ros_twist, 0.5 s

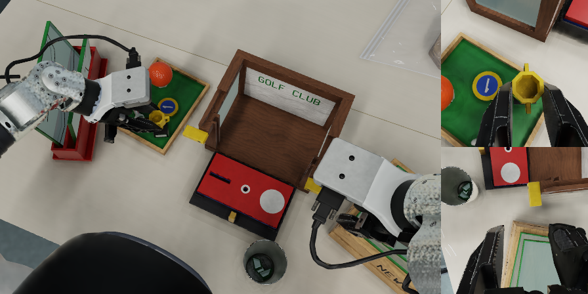R 275 -113 188, 11 34 -93, 99 -5 10, 39. L 307 191 57, 36 -62 -70, -86 -51 0, 24. Camera 99 -34 681, 32 17 -93, 46 -89 0

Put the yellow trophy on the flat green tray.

right_twist: {linear: {x: 0.004, y: -0.011, z: 0.000}, angular: {x: 0.09, y: 0.11, z: -0.20}}
right_gripper: {position: 0.040}
left_twist: {linear: {x: 0.000, y: 0.000, z: -0.001}, angular: {x: 0.00, y: 0.00, z: 0.00}}
left_gripper: {position: 0.013}
